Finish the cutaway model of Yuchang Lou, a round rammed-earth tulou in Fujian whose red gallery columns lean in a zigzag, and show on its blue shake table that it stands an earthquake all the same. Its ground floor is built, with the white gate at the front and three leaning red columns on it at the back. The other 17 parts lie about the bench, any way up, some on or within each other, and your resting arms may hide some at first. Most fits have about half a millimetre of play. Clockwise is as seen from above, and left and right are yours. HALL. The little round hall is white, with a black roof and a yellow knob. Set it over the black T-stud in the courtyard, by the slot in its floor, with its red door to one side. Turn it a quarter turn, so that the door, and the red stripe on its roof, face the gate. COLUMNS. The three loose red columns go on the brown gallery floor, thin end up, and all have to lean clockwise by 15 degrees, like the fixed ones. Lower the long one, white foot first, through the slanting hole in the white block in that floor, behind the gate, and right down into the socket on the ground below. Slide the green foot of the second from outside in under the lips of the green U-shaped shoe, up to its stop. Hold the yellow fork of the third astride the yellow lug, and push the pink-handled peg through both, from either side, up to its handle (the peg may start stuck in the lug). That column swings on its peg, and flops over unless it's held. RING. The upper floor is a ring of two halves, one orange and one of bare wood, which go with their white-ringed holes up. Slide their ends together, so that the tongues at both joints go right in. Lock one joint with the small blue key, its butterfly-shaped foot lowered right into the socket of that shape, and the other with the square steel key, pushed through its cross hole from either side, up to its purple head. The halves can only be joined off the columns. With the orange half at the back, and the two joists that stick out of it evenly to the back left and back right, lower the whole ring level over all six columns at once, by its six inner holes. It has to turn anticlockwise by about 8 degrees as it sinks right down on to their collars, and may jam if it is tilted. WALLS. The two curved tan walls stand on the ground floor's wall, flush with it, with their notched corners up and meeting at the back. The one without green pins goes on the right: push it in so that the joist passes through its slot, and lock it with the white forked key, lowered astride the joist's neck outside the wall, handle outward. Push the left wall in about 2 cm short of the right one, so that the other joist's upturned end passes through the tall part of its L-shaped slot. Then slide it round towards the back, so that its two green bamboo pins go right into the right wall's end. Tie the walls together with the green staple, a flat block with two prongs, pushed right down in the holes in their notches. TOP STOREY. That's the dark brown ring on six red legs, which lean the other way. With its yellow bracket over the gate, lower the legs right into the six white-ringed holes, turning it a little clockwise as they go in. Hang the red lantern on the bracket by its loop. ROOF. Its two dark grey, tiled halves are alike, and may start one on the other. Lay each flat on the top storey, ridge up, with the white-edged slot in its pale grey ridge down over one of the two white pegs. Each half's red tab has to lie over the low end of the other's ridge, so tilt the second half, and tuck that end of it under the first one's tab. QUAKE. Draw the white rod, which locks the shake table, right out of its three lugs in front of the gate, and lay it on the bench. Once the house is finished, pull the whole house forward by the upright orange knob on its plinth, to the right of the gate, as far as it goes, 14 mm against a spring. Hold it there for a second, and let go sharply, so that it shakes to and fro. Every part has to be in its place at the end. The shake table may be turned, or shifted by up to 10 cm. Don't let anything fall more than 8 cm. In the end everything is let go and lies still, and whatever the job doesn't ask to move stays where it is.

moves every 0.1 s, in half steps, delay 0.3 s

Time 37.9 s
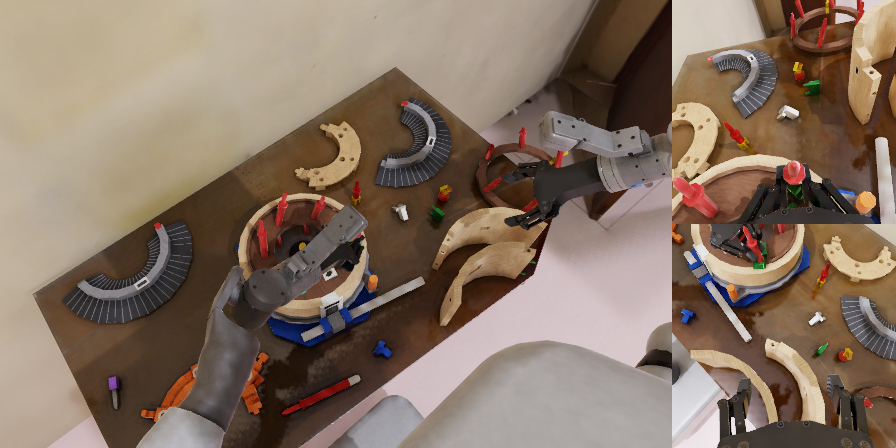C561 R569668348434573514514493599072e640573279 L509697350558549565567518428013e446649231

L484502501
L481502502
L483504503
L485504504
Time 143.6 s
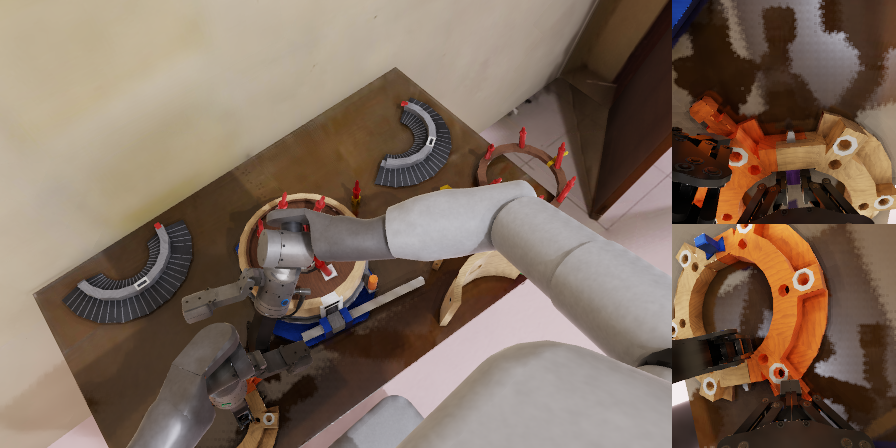C561 R460724295469581450469541586000e554639323 L457728279495600495551498414013e425633219

R508512497 L501498507500514500490
R508512497 L503498508502514496490
R508512497 L505498509504506495490
R508512497 L505498507504502495490
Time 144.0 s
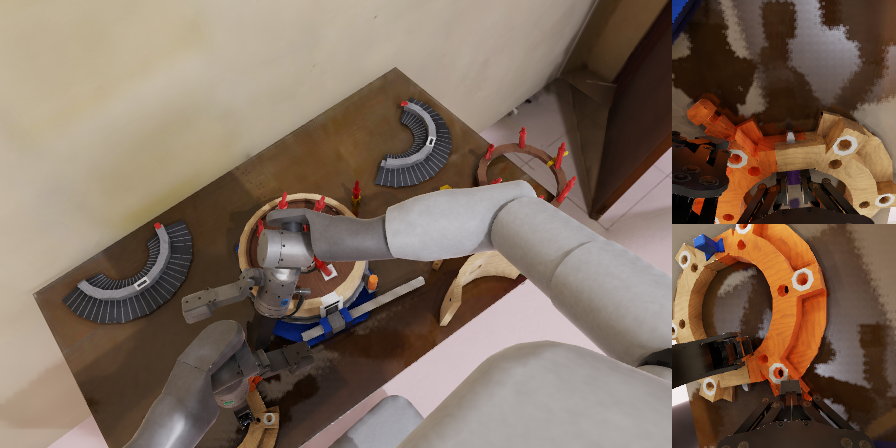C561 R460724295469581450469541586000e554639323 L457728279494600494548498412013e425631220

R508512497 L506498505504496497490
R508512497 L508498506504490497490
R508512497 L508498506503496499490
R508512497 L507496508501504503490
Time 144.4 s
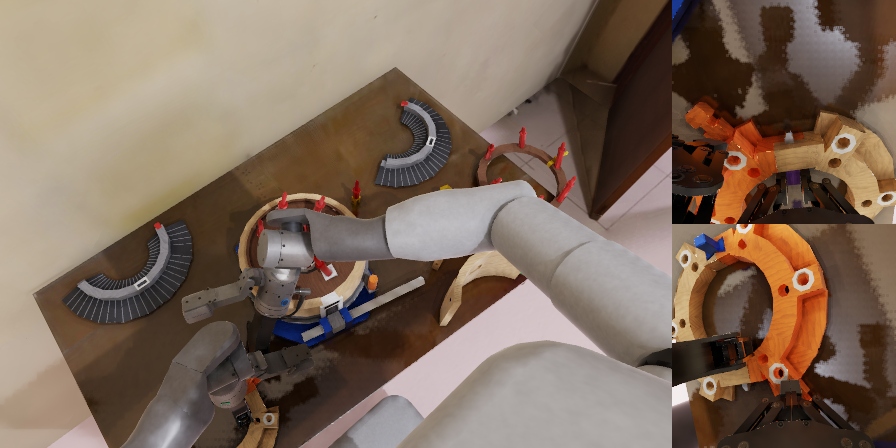C561 R460724295469581450469541586000e554639323 L457728279496600494546497411013e425631220

R508512497 L507496508
R508512497 L508496506
R508512497 L508496506
R508512497 L508496506
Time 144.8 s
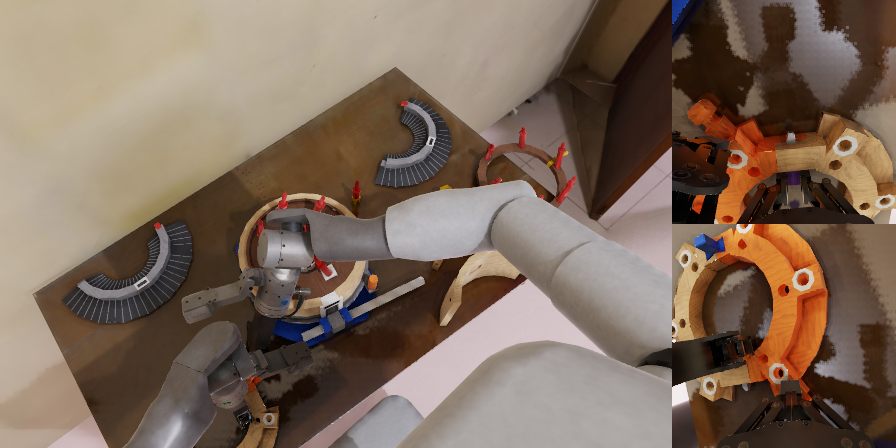C561 R460724295469581450469541586000e554639323 L457728279495600494549498413012e425632220

R508512497 L508496506
R508512497 L508496506
R508512497 L508496506
R508512497 L508496506
R508512497 L508496506
R508512497 L508496506
R508512497 L508496506
R508512497 L508496506
R508512497 L508496506
R508492497 L508496506
R508472497 L508496506
R505444503500500500530 L506498505
R498422513501500503530 L496500503
R501406540502500501523 L492500498500498500490
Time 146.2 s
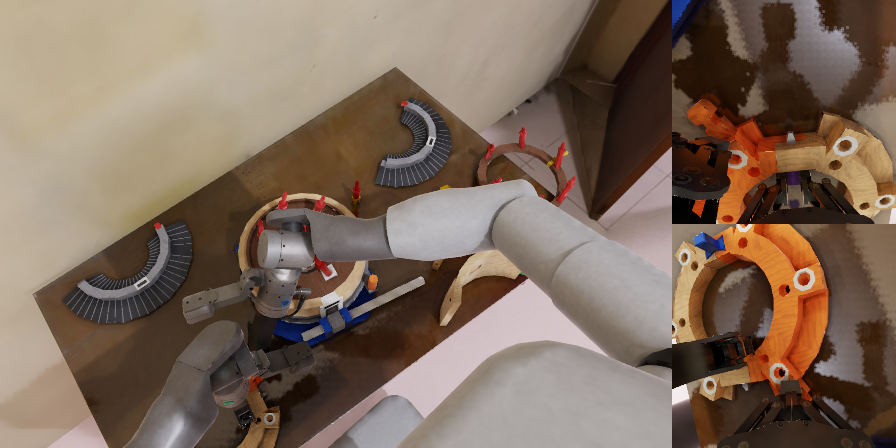C561 R462723295470582451470541586000e555638323 L458728279495600495548498412012e425632220

R503394559500500500506 L490502493499496502490
R502386583 L490502493499496502514
R507384592 L495502496497498501509
R503392608503506508500 L497494496498498499506
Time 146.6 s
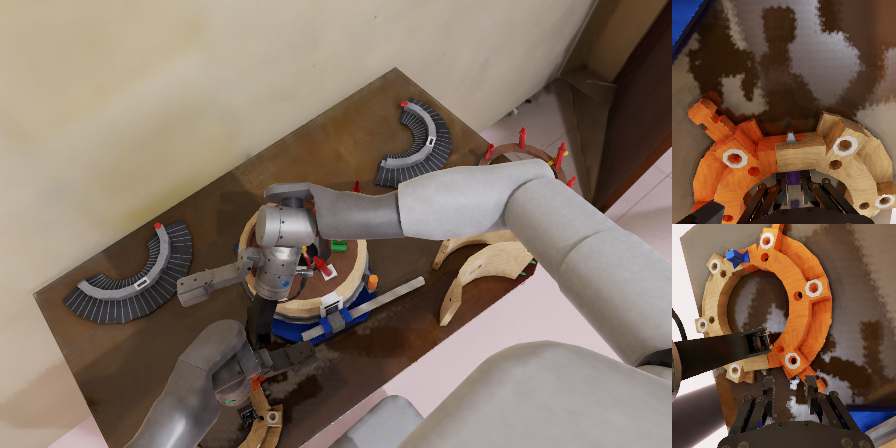C561 R463708299471582451470541586029e559631328 L458728280495600495548498412012e425632221

R498400619501512512500 L497488496
R494422624500520518500 L495468496
R489438628501526525500 L495454496
R505466627505534531500 L498440508506498496514
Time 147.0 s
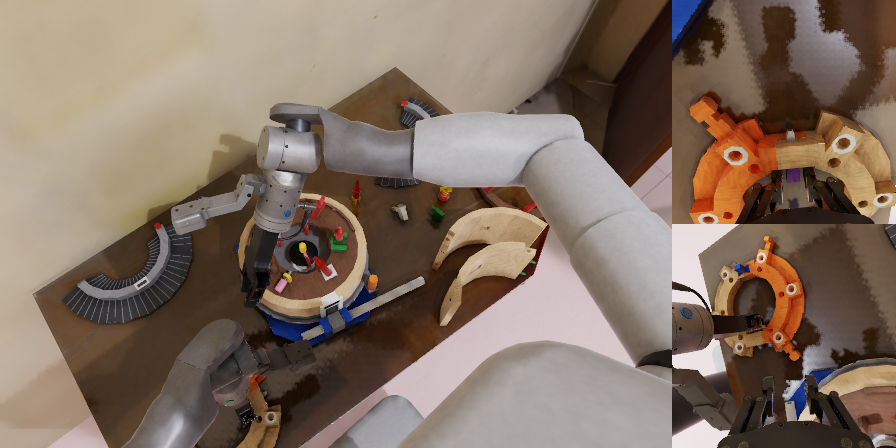C561 R464685318467580450470541586029e563619334 L458727280495600495548498413021e425631220

R518484624509538533500 L501434516511496490514e477466478
R550502613513538533500 L505446531524490478509e477490447
R567508605517536533500e619542471 L504458546534488470500
R596520595522534528500e629534458 L511472547543482456500
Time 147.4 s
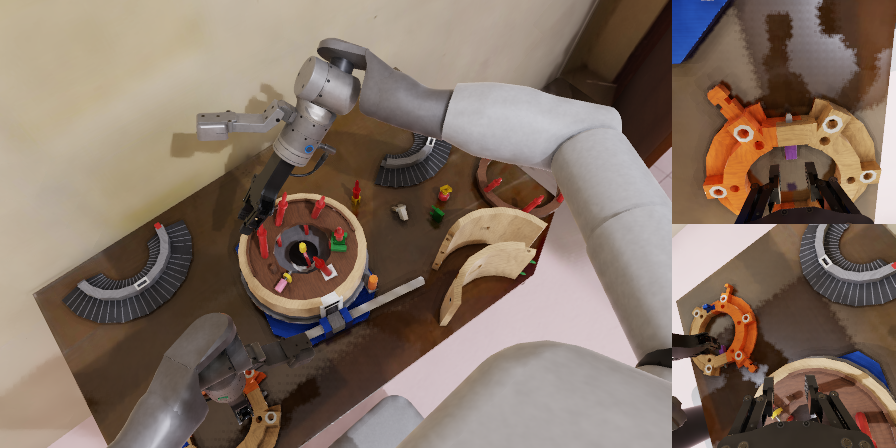C561 R463674344443573462481533592029e573617335 L458717280498600497549498413028e422627217

R610526584526532528500 L514478549550478447500
R625544567525526521500 L508484544555476442500
R630558552523522513500 L507486541557476441500
R617578539514516507500 L502492537552474443500
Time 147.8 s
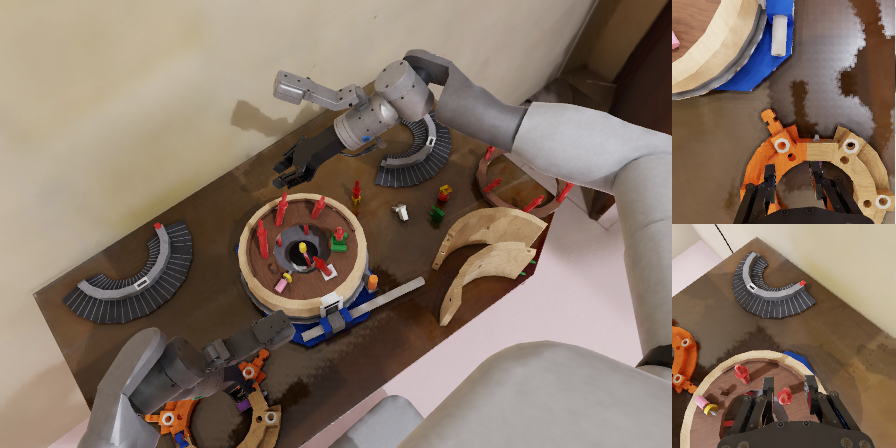C561 R477674367420559491499515599029e595622330 L461708292523594526558509419034e420630202

R601590531509508504500e531518473 L502494537548476446500
R583598527e505536480 L505496540543480452500
R570598525 L508498544539482457500
R553582519 L516502550529486467500e549564523
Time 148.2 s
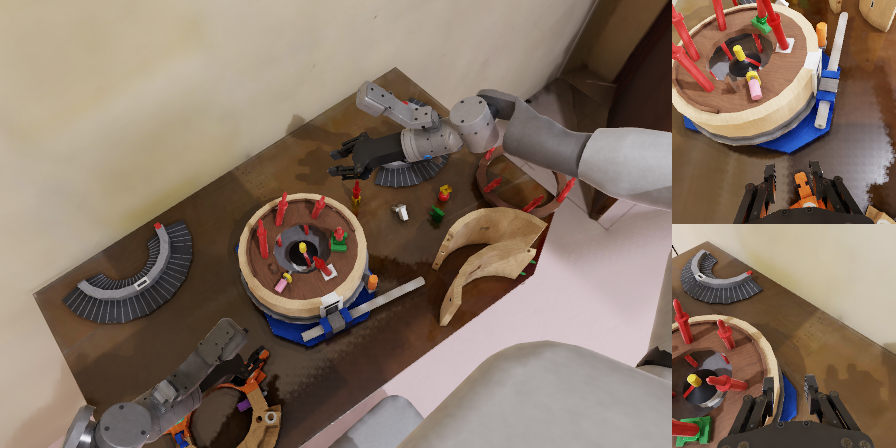C561 R500685378414550510512500599029e612621322 L464701303549556566574512434034e425639184

R543572516 L520508552520490476500e548560534
R531554508 L522506542511494486500
R524544505 L518512531503498493500
R513524502 L508510515
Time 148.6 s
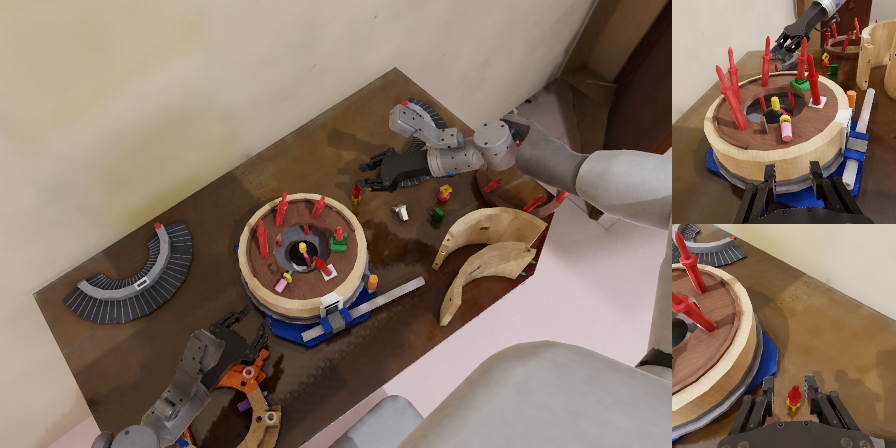C561 R513702383414549512513499599029e611628320 L467698314552521583584507445034e433649185

R504512500 L501508503
L499506497
L502506496
L502506496
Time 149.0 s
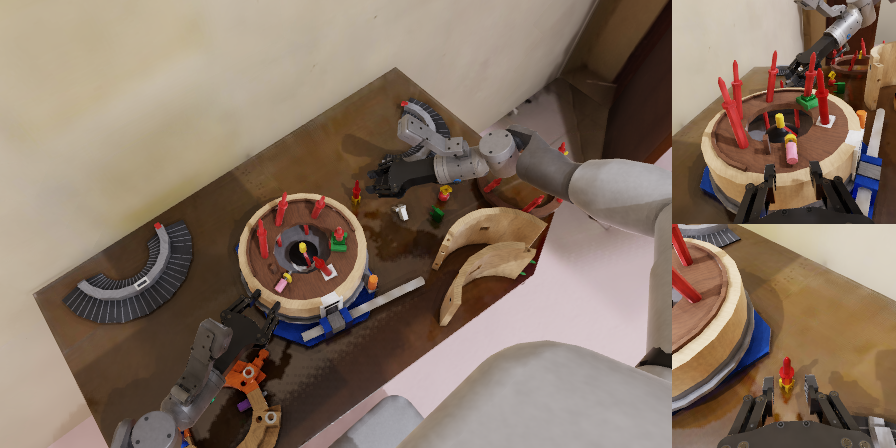C561 R517708384414549512513499599029e608631319 L470699320552515584585504447034e437654190

L502504496
L501504498
L501504498
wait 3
R489506499
R478514500
R467518504
R463518509
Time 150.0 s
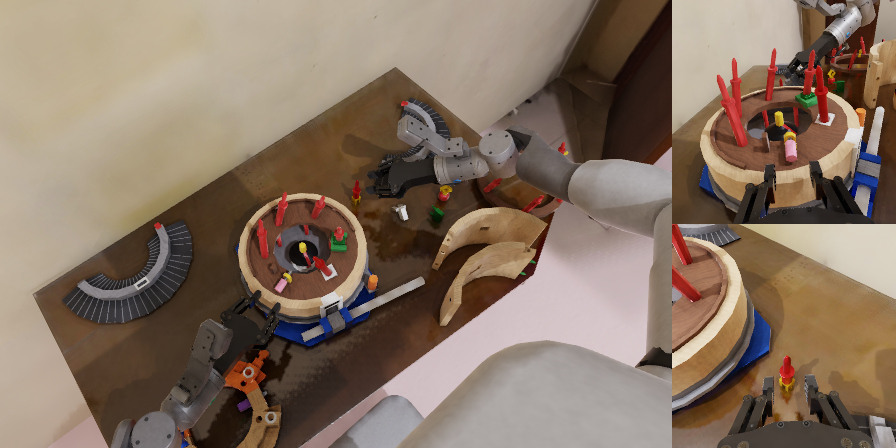C561 R516709384414550512513499599029e607632319 L470699320552516584585504447034e437654190

R470514508
R478508505
R491504505
R496500505
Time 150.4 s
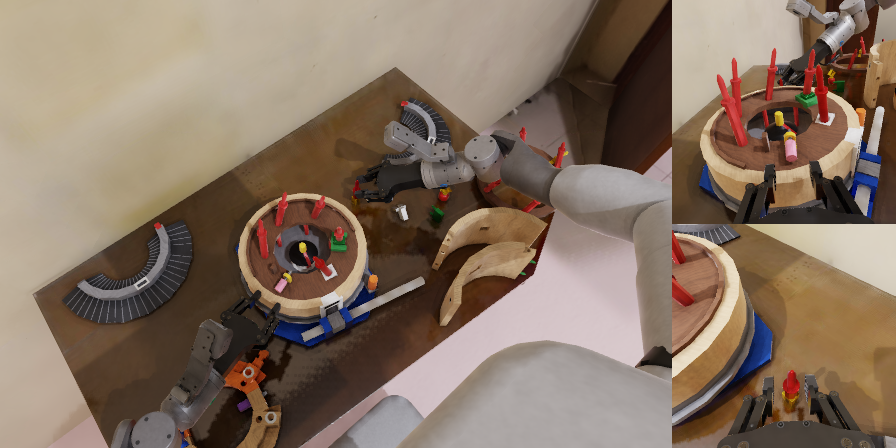C561 R510713384414550511513500599029e602635320 L470699320552516584585504447034e437654190

R500498504498502499471
R499498502498502499471
R497498501500500500482
R497496501500500500486
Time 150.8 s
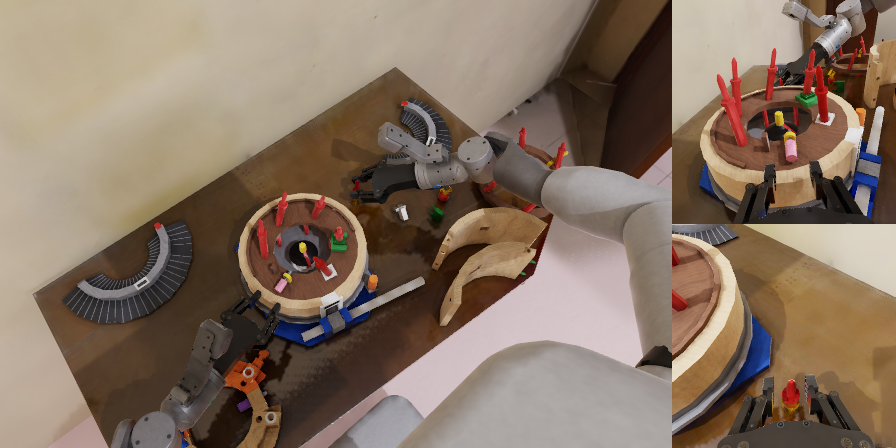C561 R509714385414550512513500599024e600637320 L470699320552516584585504447034e437654190

R499496502500500500486
R500500500500500500486
R500488500
R500476500
R500470500
R500468500
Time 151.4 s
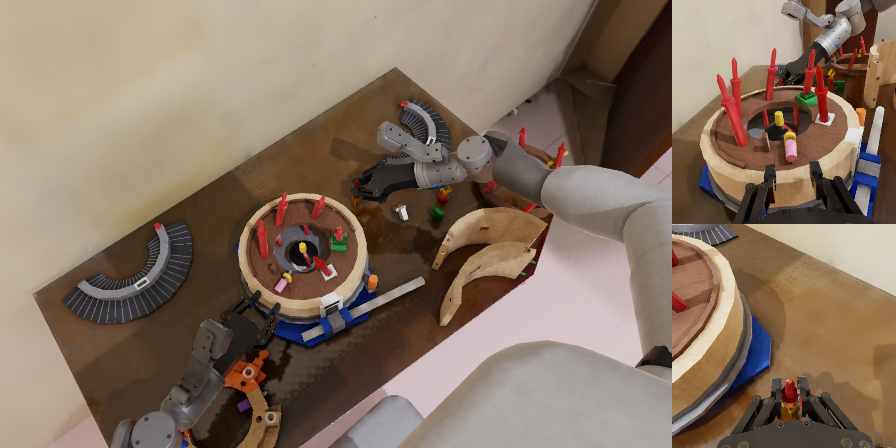C561 R508713385414550512513500599015e601636321 L470699320552516584585504447034e437654190

R500480500
R501494498
hold
hold
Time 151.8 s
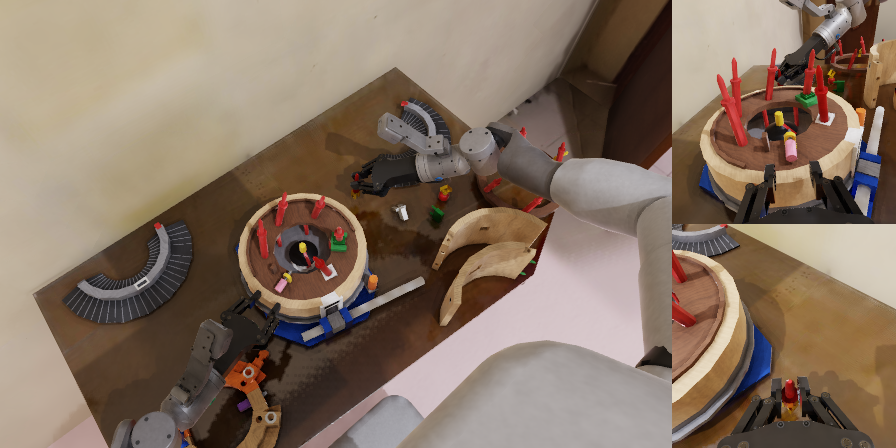C561 R508708385414550512513500599015e604633321 L470699320552516584585504447034e437654190

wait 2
R500508500
R500518500
R500526500
R502530501
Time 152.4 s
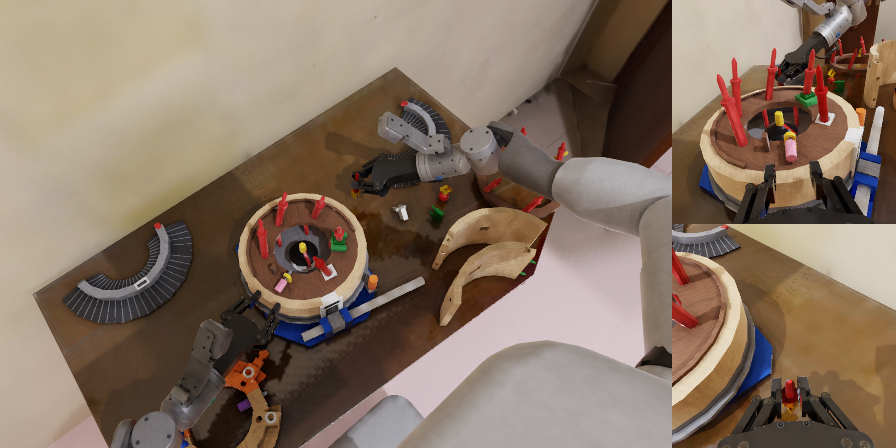C561 R508708385414550512513500599015e604633321 L470699320552516584585504447034e437654190

R500524500
R500518500
R500508500
hold
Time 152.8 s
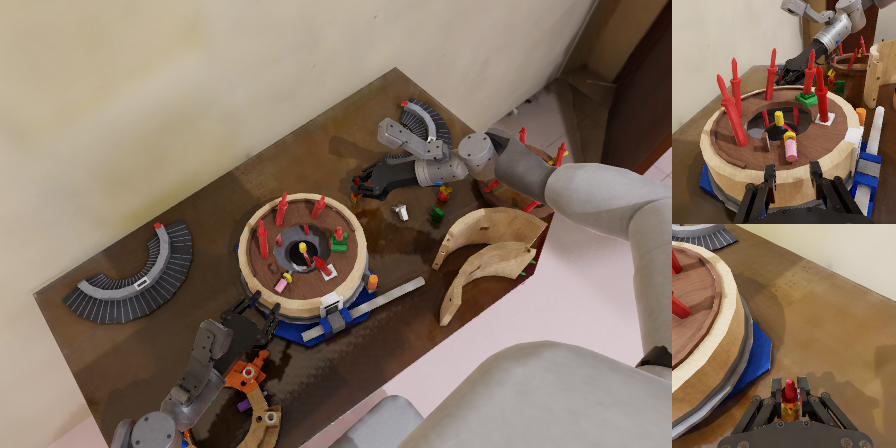C561 R508712385414550512514500599015e601636321 L470699320552516584585504447034e437654190

R500500500500500500514
R500500500500500500509
R500500500500500500507
hold
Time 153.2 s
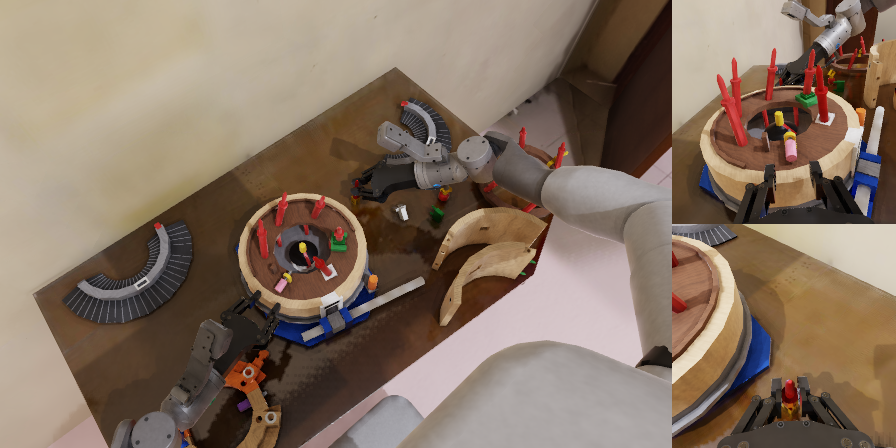C561 R508714385414550512514500599015e600637320 L470699320552516584585504447034e437654190

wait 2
R500498500
R500496500
R500494500
R500492500
R500494500
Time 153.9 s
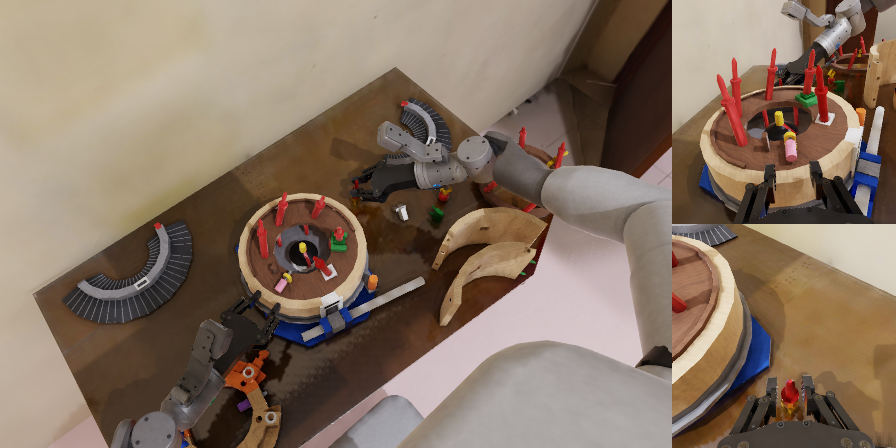C561 R508714385414550512514500599023e600637320 L470699320552516584585504447034e437654190

hold
hold
hold
hold
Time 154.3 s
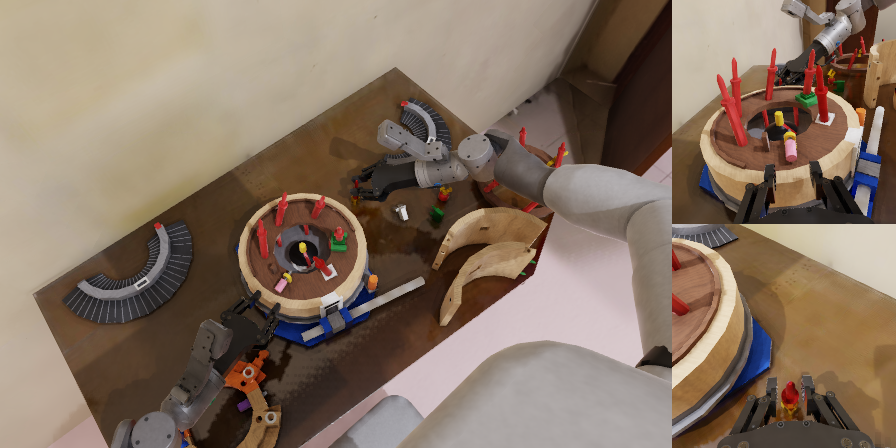C561 R508713385414550512513500599023e601636321 L470699320552516584585504447034e437654190

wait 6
R500500500500500500477
R500500500500500500477
R500500500500500500488
R500500500500500500494
R500500500500500500494
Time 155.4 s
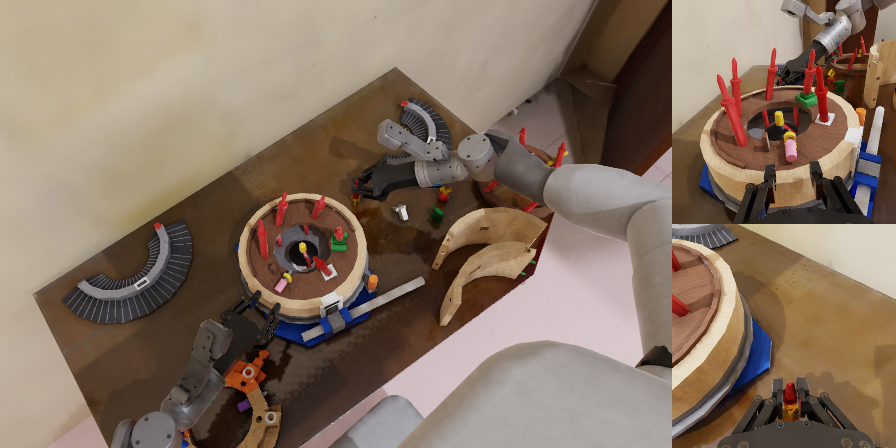C561 R508712385414550512514500599010e601636321 L470699320552516584585504447034e437654190

R500500500500500500494
R500488500
R500478500
R499468502
R500466500
R500478500
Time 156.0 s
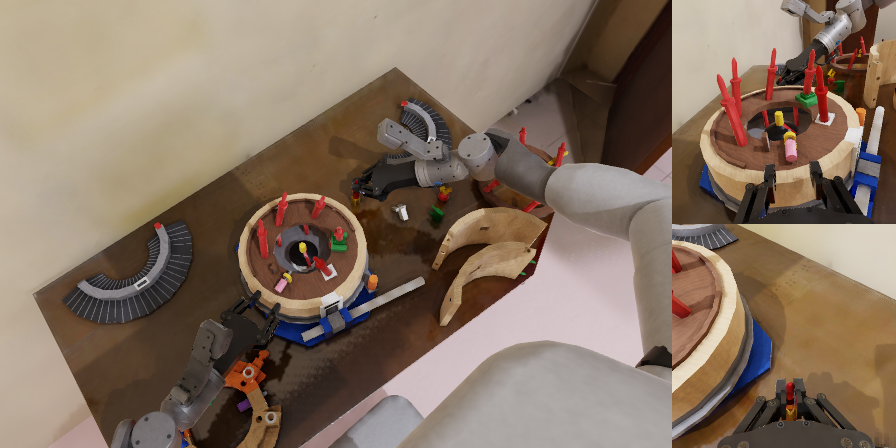C561 R509711385414550512514500599007e602635321 L470699320552516584585504447034e437654190

R498494499
hold
hold
L506504512496500498500
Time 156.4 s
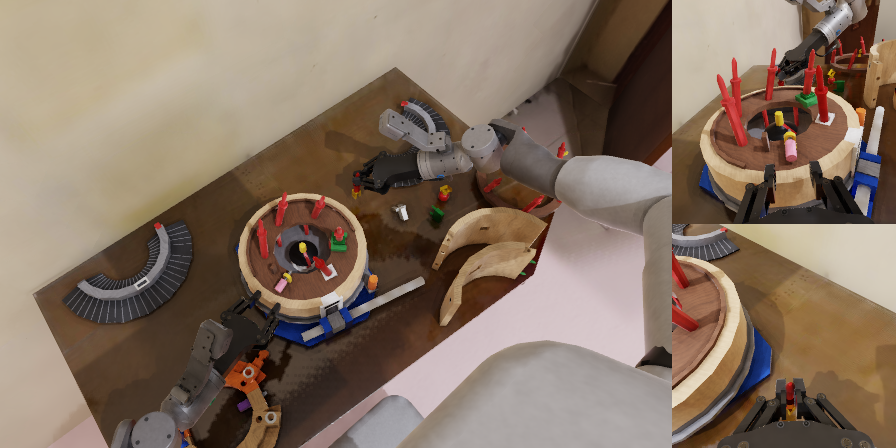C561 R509706385414550512514500599007e605632321 L470699320552516584585504447034e437654190

L514508522494502495500
L522506533498502495500
L524506538
L520504532
L513500524
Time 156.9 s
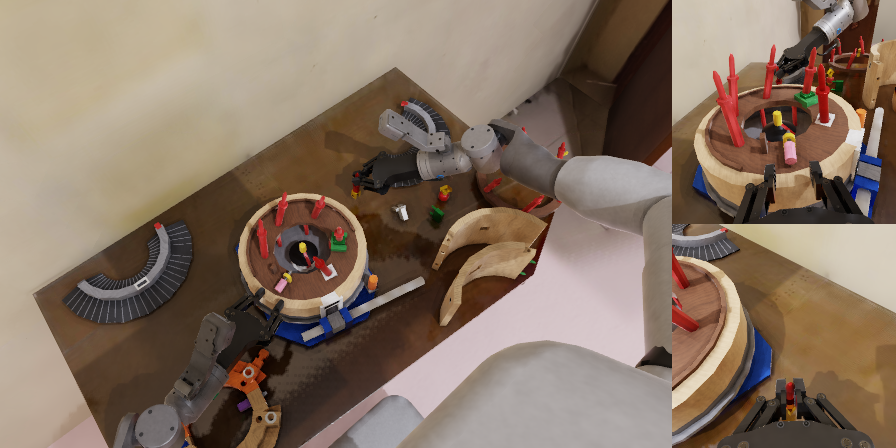C561 R509706385414550512514500599007e605632321 L472701322553517583584501446034e438655193

L505500513
L501500507
L498500504498500499467
L499498502498500499467
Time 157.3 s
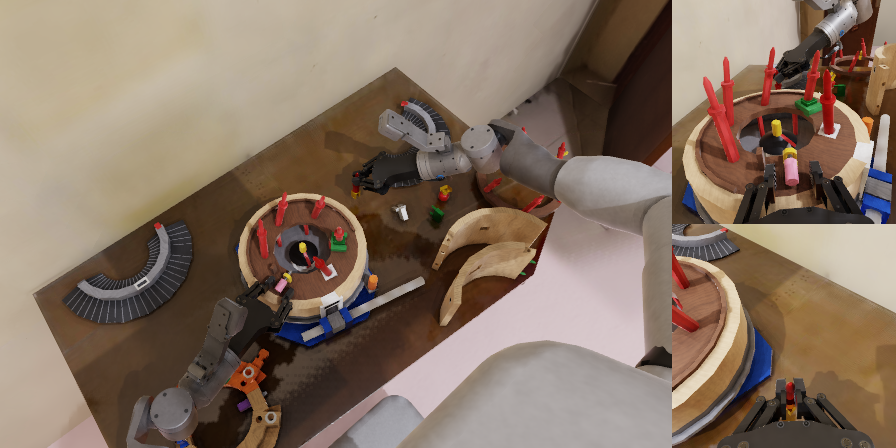C561 R508706385414550512514500599008e605632321 L475702327553516583584501446034e440657198

L499498502500500500479
L499498502500500500491
L500498500500500500491
L500498500500500500491
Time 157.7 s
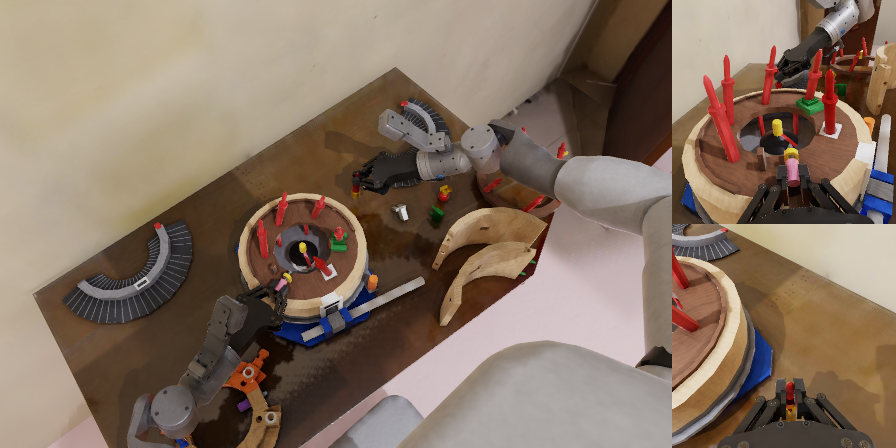C561 R508706385414550512514500599008e605632321 L475702328553517583584500446011e440657199

L500498500
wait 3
L497498496
L495500493
L492500489
L493500488
L493500488
L493500488
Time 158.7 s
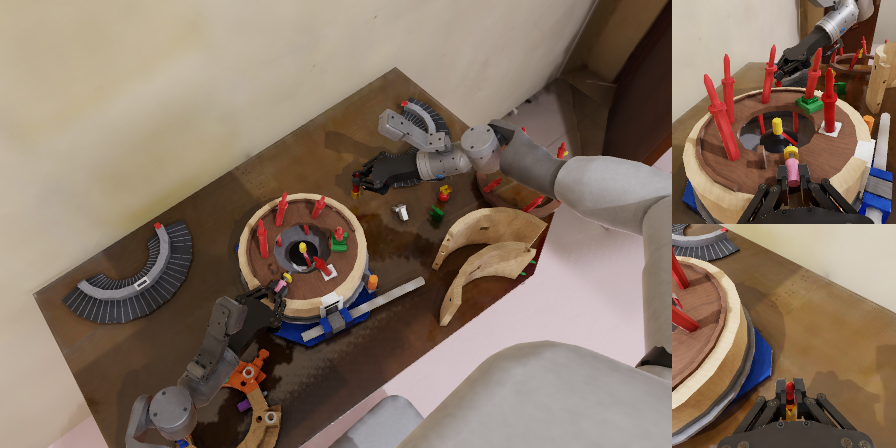C561 R508706385414550512514500599008e605632321 L475702327553517583584500446011e440657198

L492500489
L494500490
L496502494
L500504496
